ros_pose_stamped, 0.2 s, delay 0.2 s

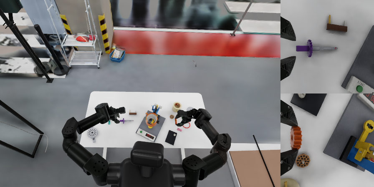R 495 -307 58, 9 44 -89, 100 0 10, 51. L 494 220 84, 15 -26 -95, -98 -14 -12, 36. Camera -109 45 1399, 56 -1 -83, 2 -100 2
right_pose: {position: {x: 0.4954, y: -0.3067, z: 0.0581}, orientation: {x: -0.681, y: -0.695, z: -0.194, w: 0.126}}
right_gripper: {position: 0.0512}
left_pose: {position: {x: 0.4943, y: 0.2205, z: 0.0837}, orientation: {x: 0.740, y: -0.655, z: 0.145, w: 0.049}}
left_gripper: {position: 0.0364}

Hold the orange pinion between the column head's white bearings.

right_pose: {position: {x: 0.4937, y: -0.3088, z: 0.0562}, orientation: {x: -0.717, y: -0.619, z: -0.249, w: 0.203}}
right_gripper: {position: 0.0102}
left_pose: {position: {x: 0.4945, y: 0.2205, z: 0.0840}, orientation: {x: 0.740, y: -0.655, z: 0.145, w: 0.048}}
left_gripper: {position: 0.0368}
